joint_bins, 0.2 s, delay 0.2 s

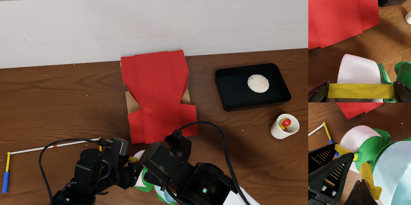R joints 51 78 76 -60 8 71, 224 -14 228, 40 27 -87, -29 -87 -41, 0. L joints -25 65 32 -6 27 -18, 268 52 150, 47 -69 -55, -48 -73 49, 61. Camera 69 3 896, 47 -3 -88, -8 -100 -1

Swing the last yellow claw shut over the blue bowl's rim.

127 123 120 134 127 127 0 128 128 128 128 127 128 135
